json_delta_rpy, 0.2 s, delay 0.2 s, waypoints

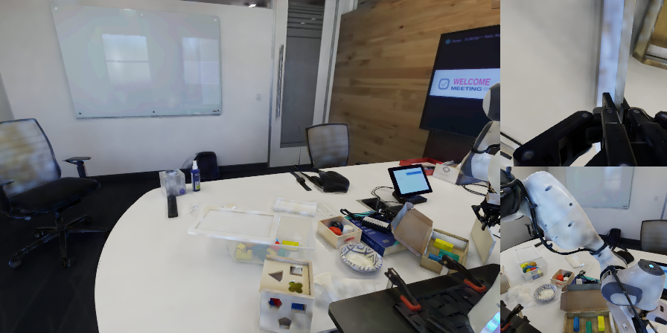R 367 -577 104, 0 0 -100, 73 68 0, 6. Camera -164 604 670, 90 -28 -35, -29 -96 2

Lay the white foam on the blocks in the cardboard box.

{"arm": {"position": {"x": -2.6, "y": 6.1, "z": 43.1}, "rotation": {"roll": 0.1, "pitch": 0.3, "yaw": -0.7}, "grip": 0.00}}
